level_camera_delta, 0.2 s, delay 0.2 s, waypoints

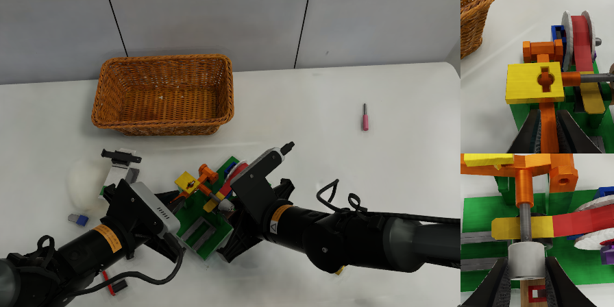R 2 582 241, -56 70 45, 66 4 75, 21. L -93 563 250, 58 46 68, 76 1 -65, 10. Camera 684, 0 85 52, 100 0 0

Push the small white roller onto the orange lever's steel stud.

R494500505502499499479 L500499500500499500490
